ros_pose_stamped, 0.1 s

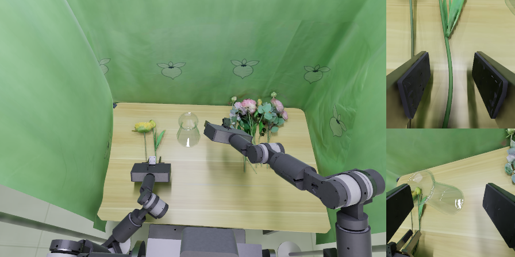R 538 -38 236, 64 37 -68, 6 -90 -43, 68. L 448 217 33, 71 3 -71, 4 -100 0, 39. Camera 39 35 1246, 43 1 -90, 5 -100 1
right_pose: {position: {x: 0.5377, y: -0.0375, z: 0.2359}, orientation: {x: -0.915, y: 0.046, z: -0.336, w: 0.218}}
right_gripper: {position: 0.0683}
left_pose: {position: {x: 0.4478, y: 0.2170, z: 0.0334}, orientation: {x: -0.923, y: -0.021, z: -0.384, w: 0.007}}
left_gripper: {position: 0.0387}

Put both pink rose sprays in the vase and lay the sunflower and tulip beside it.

right_pose: {position: {x: 0.5377, y: -0.0376, z: 0.2358}, orientation: {x: -0.915, y: 0.046, z: -0.337, w: 0.217}}
right_gripper: {position: 0.0688}
left_pose: {position: {x: 0.4440, y: 0.2187, z: 0.0437}, orientation: {x: -0.923, y: -0.018, z: -0.385, w: 0.010}}
